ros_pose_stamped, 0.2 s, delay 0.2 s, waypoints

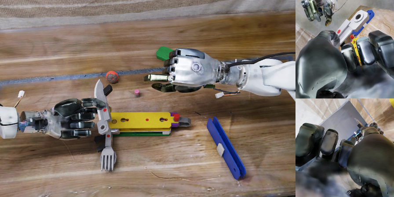R 528 -43 226, 33 76 -56, -3 -59 -81, 22, tips -9 -143 243, -9 -173 244, 5 -144 145, 30 -140 147, 46 -147 132. L 505 78 183, -15 -93 33, 4 -34 -94, 11, tips -42 154 229, -42 175 229, -22 150 141, 1 149 140, 15 160 128. Camera 29 42 881, 57 -9 -82, -15 -99 0
right_pose: {position: {x: 0.5277, y: -0.0426, z: 0.2258}, orientation: {x: -0.879, y: 0.091, z: -0.142, w: 0.446}}
right_gripper: {position: 0.0217}
right_thumb: {thumb_x: -0.0086, thumb_y: -0.1434, thumb_z: 0.2432}
right_index: {index_x: -0.0085, index_y: -0.1732, index_z: 0.2436}
right_middle: {middle_x: 0.0047, middle_y: -0.1440, middle_z: 0.1453}
right_ring: {ring_x: 0.0298, ring_y: -0.1396, ring_z: 0.1467}
right_little: {little_x: 0.0464, little_y: -0.1471, little_z: 0.1325}
left_pose: {position: {x: 0.5048, y: 0.0782, z: 0.1834}, orientation: {x: -0.075, y: -0.576, z: 0.814, w: 0.028}}
left_gripper: {position: 0.0108}
left_thumb: {thumb_x: -0.0421, thumb_y: 0.1538, thumb_z: 0.2293}
left_index: {index_x: -0.0418, index_y: 0.1750, index_z: 0.2287}
left_middle: {middle_x: -0.0218, middle_y: 0.1498, middle_z: 0.1415}
left_ring: {ring_x: 0.0009, ring_y: 0.1490, ring_z: 0.1403}
left_little: {little_x: 0.0152, little_y: 0.1599, little_z: 0.1281}

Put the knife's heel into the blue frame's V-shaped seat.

right_pose: {position: {x: 0.5272, y: -0.0432, z: 0.2261}, orientation: {x: -0.879, y: 0.091, z: -0.142, w: 0.445}}
right_gripper: {position: 0.0213}
right_little: {little_x: 0.0463, little_y: -0.1473, little_z: 0.1324}
left_pose: {position: {x: 0.4982, y: 0.0293, z: 0.1917}, orientation: {x: -0.053, y: -0.530, z: 0.846, w: 0.031}}
left_gripper: {position: 0.0000}
left_thumb: {thumb_x: -0.0421, thumb_y: 0.1537, thumb_z: 0.2294}
